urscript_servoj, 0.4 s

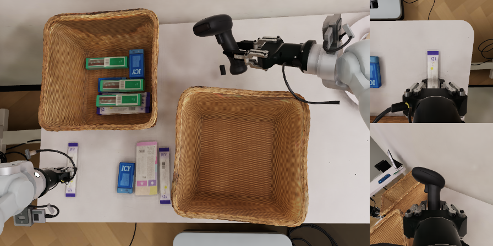R joints 9 72 -71 29 95 -15 -52, 721 10 181, 29 87 -40, 71 -48 -52, 35. L joints -39 -38 133 -82 52 -19 4, 436 475 12, 18 0 -98, -1 100 0, 28. Camera 433 45 905, 15 10 -98, 0 -99 -10
servoj([0.1531, 1.2601, -1.2307, 0.5112, 1.6633, -0.2704, -0.9047]) # right
rq_move(155) # right
servoj([-0.6853, -0.6589, 2.3261, -1.4281, 0.9159, -0.3379, 0.0656]) # left
rq_move(175) # left

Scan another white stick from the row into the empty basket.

rq_move(255) # right
servoj([-0.8803, -0.5867, 2.3911, -1.5417, 0.9477, -0.4178, 0.1096]) # left
rq_move(188) # left
